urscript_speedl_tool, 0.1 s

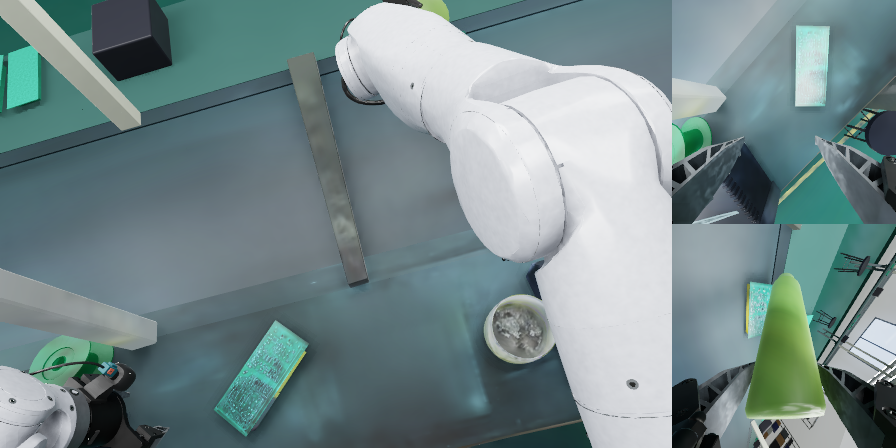R 26 617 581, 19 61 77, -37 -68 64, 65. L -402 695 4, 5 100 7, 82 0 -57, 81. Camera 857, -16 92 37, 99 17 0

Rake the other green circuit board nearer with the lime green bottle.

speedl(in_tool([-0.073, 0.008, 0.085, 0.08, 0.04, -0.04]), a=5) # right
rq_move(181) # right
speedl(in_tool([0.000, 0.000, 0.000, 0.00, 0.00, 0.00]), a=5) # left
rq_move(0) # left
